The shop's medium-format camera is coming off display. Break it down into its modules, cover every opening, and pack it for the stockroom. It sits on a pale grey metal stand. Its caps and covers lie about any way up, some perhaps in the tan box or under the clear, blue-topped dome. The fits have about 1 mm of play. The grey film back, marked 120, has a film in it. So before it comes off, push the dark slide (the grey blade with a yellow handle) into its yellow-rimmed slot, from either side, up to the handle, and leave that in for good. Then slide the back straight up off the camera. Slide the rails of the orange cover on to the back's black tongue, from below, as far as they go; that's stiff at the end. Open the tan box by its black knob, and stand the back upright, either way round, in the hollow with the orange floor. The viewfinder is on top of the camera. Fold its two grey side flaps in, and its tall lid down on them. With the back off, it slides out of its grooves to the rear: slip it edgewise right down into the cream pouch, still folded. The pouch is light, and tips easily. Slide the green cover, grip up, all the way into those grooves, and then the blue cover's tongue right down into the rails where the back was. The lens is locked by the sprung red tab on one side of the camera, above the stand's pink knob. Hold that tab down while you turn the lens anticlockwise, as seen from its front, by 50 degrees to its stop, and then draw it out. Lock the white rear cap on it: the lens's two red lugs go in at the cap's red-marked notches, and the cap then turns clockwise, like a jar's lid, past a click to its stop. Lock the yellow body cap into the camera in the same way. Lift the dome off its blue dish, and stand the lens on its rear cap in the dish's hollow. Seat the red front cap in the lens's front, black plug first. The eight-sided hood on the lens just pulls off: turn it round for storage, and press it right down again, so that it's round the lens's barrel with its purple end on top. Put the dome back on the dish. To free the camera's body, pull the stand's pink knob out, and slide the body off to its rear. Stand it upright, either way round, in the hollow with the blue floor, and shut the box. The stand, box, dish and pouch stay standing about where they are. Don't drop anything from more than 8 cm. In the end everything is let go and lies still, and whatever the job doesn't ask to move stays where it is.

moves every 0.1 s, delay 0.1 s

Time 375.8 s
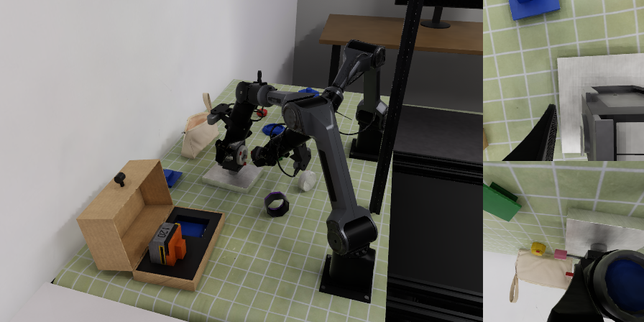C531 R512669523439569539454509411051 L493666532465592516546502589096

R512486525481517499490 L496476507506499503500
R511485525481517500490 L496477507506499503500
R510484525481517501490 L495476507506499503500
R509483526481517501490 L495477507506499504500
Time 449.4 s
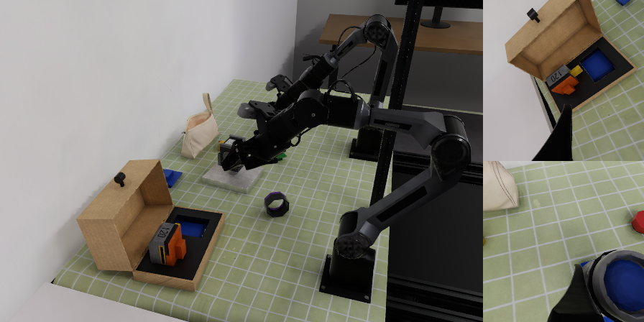C531 R530676614446575539561502579051 L502628450433569526565538565068

R509498510504503499490 L500504498
R507498509503502500490 L500504498
R504496508503502500490 L500504499
R502495507503501500490 L500504499
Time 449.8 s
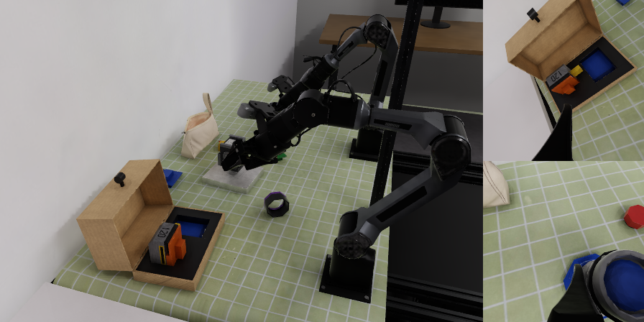C531 R533677615449575542564500577051 L502628450433569526565538566068

R501495506503500500490 L500504499
R500495505503499500490 L500504499
R500494505504498500490 L500504499
R500494505504498500490 L500504499
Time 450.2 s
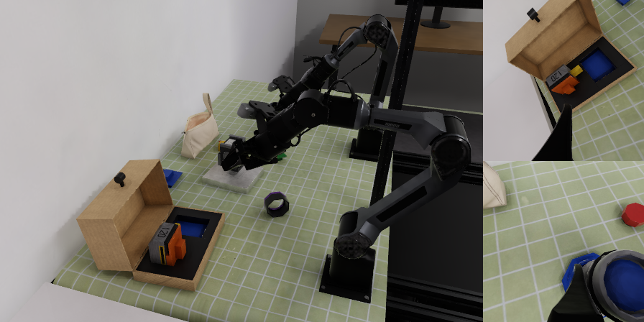C531 R533677615450575542565501576051 L502628450433569526565538566068

R500494505504499500490 L500503499
R500494505503499500490 L500503499
R500495505503499500490
R499495505503498500490
R499494505504498500490
R499494505504498500490
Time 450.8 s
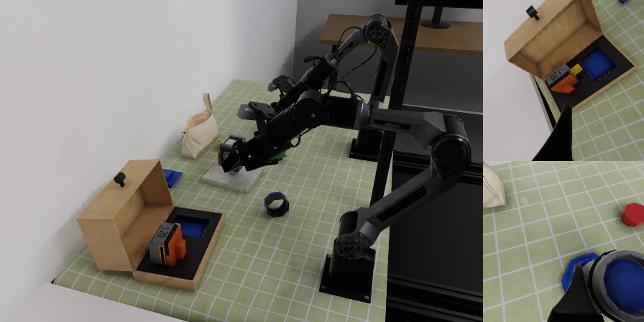C531 R534677615450575543566501576051 L502628450433570526565538566068

R499494504503498500490
R499495504503498500490
R499495504503498500490
R499494504503498501490
R499494504503499501490
R499495504503499500490
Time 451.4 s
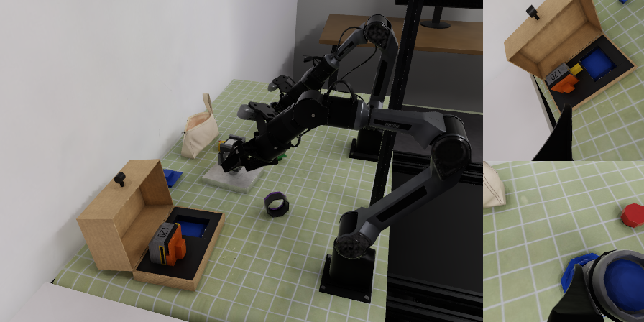C531 R533677616450575543565500576051 L502629450433570526565538566068

R500495504503499500490
R500495504503498500490
R499495504503498500490
R499495504503498500490
